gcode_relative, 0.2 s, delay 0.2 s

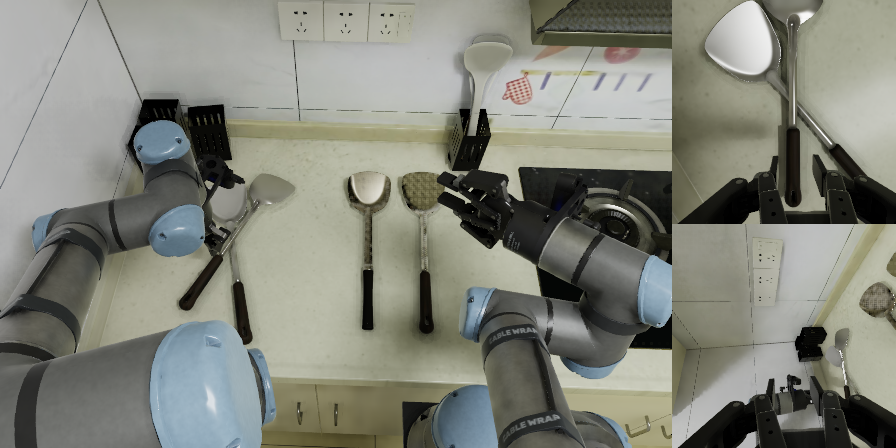R 309 -204 353, 63 75 -21, -13 -16 -98, 42. L 341 217 98, 1 0 -100, -43 -90 0, 39. Camera -157 -55 994, 53 2 -85, 4 -100 0

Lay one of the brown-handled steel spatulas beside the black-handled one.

T1 G91 G1 X0.0 Y0.0 Z0.0 A0.0 B0.0 C0.0 S42.0
T2 G91 G1 X-0.8 Y0.3 Z-23.5
